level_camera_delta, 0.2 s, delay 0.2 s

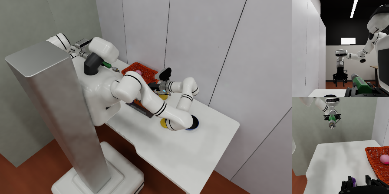R -6 784 850, -68 48 55, 64 3 77, 35. L -261 704 981, 79 -11 -61, -61 1 -79, 28. Camera 1027, 0 72 70, 100 0 0

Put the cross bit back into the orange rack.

R457468507515498517499 L500500500500500500472
